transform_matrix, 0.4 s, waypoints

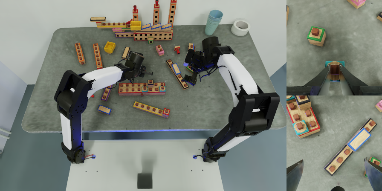R 368 -213 152, 30 39 -87, 91 -40 14, 86. L 448 18 75, 65 -20 -73, -31 -95 -1, 13. Camera -125 -9 823, 48 1 -88, -1 -100 -1
right matrix: 0.288 0.908 0.305 0.368 0.831 -0.395 0.391 -0.213 0.475 0.141 -0.869 0.152; gripper: 0.086
left matrix: 0.694 -0.308 0.650 0.448 -0.232 -0.951 -0.203 0.018 0.681 -0.010 -0.732 0.075; gripper: 0.013

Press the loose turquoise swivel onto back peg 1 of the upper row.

right matrix: 0.289 0.908 0.302 0.367 0.831 -0.395 0.391 -0.213 0.475 0.138 -0.869 0.151
left matrix: 0.708 -0.065 0.704 0.359 -0.048 -0.998 -0.043 0.090 0.705 -0.003 -0.709 0.103; gripper: 0.000
